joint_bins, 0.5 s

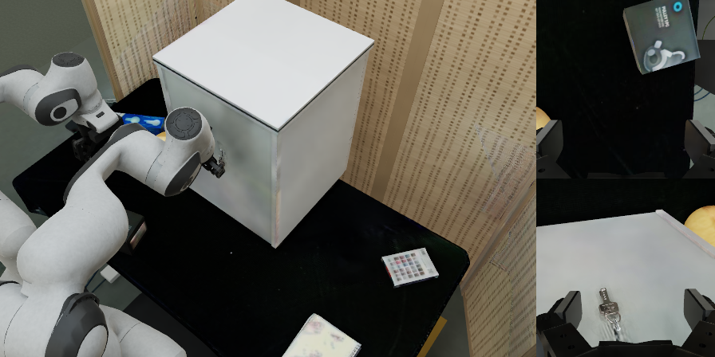R joints 12 -31 9 -144 21 137 145, 436 -45 382, 34 31 -89, -4 95 31, 73. L joints 0 -41 -1 -155 -1 112 44, 320 247 300, -2 0 -100, -100 -2 2, 85. Camera -79 -693 1353, 47 39 -79, 64 -77 0

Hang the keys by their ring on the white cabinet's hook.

123 117 133 129 132 117 129 255 128 128 128 128 128 128 128 255
